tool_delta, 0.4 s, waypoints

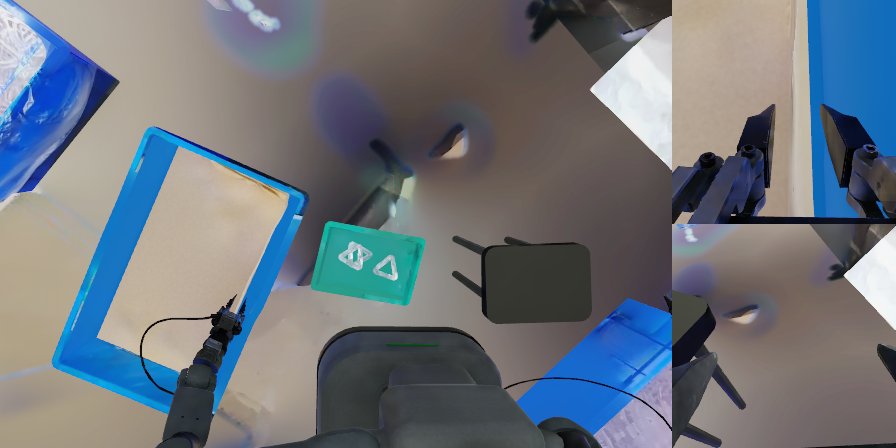R 858 1073 -255, -38 57 73, 89 0 45, 101. L -256 1438 -374, 26 78 57, 91 -1 -41, 30. Camera 1615, 3 99 -10, 100 -3 0

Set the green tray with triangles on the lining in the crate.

L526503420500500500501
